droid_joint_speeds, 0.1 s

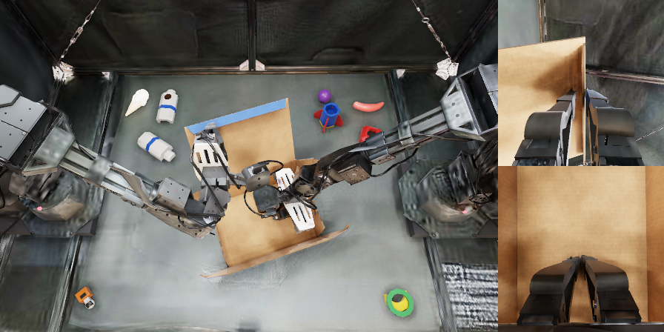R joints 2 12 37 25 15 -39, -39 -61 17, -13 43 -90, 95 31 1, 0. L joints -18 21 11 70 98 -39, 82 76 223, 98 -3 -22, 22 5 97, 9. Camera -295 -15 828, 43 2 -90, 1 -100 -2

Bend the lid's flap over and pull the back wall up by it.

[0.00, 0.00, 0.01, 0.00, 0.00, 0.00, 1.00, 0.00, -0.01, 0.02, 0.00, -0.01, -0.01, 0.68]
